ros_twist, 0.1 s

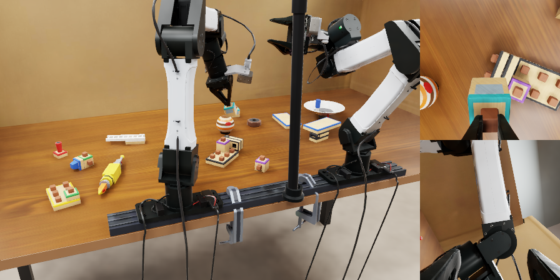R 171 -62 387, 3 98 22, 27 -22 94, 51. L 284 21 174, 2 -33 -94, -86 48 -19, 13. Camera -722 420 517, 87 -30 -40, -33 -95 -1

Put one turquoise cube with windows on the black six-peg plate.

right_twist: {linear: {x: 0.000, y: 0.000, z: 0.000}, angular: {x: 0.00, y: 0.00, z: 0.00}}
right_gripper: {position: 0.051}
left_twist: {linear: {x: 0.003, y: 0.039, z: -0.047}, angular: {x: 0.39, y: -0.05, z: -0.45}}
left_gripper: {position: 0.001}
